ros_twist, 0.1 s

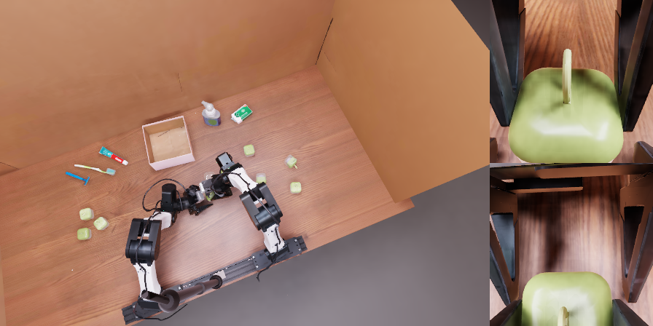R 330 -90 41, -2 63 -77, 100 0 -2, 46. L 330 -64 12, 0 -91 -42, -100 0 1, 73. Camera 3 -113 1429, 28 -11 -95, -37 -93 0

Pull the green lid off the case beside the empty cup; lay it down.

right_twist: {linear: {x: 0.000, y: 0.000, z: 0.000}, angular: {x: 0.00, y: 0.00, z: 0.00}}
right_gripper: {position: 0.042}
left_twist: {linear: {x: 0.007, y: -0.004, z: 0.016}, angular: {x: -0.05, y: -0.06, z: -0.01}}
left_gripper: {position: 0.070}
